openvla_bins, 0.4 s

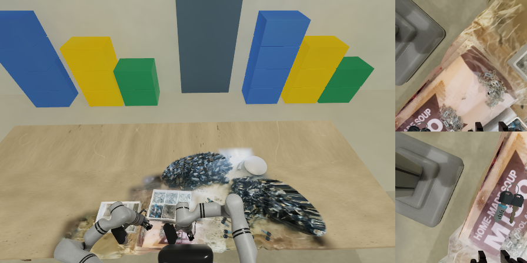R -45 560 1013, 5 69 72, -47 -62 63, 25. L -269 512 1034, 17 56 81, -70 -51 50, 26. Camera 1208, 1 -68 -73

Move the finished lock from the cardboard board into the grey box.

175 125 130 128 88 90 101 163 136 120 131 152 149 101
